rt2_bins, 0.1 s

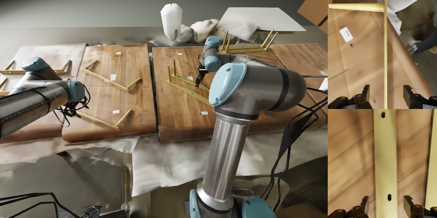R 747 -356 157, 0 0 -100, -81 59 0, 61. L 530 367 202, -9 -18 -98, -89 46 0, 60. Camera 79 -8 878, 54 -9 -84, -10 -99 4

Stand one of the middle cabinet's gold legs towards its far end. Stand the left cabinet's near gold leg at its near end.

0 128 128 127 128 128 128 76 128 128 123 136 124 128 140
